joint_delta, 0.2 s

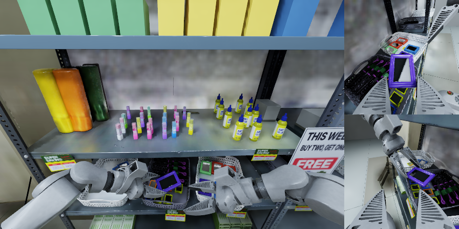R joints -70 -63 0 -134 34 -32 41, 384 -48 220, 24 78 -58, 96 -29 0, 87. L joints 62 47 6 -130 -9 39 -47, 471 78 181, 41 -65 -64, -90 -41 -16, 73. Base. Camera 53 23 749, 89 0 -45, 0 -100 0

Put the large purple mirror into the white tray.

R500500500500500500500501 L598448416518515473568489 B500500500
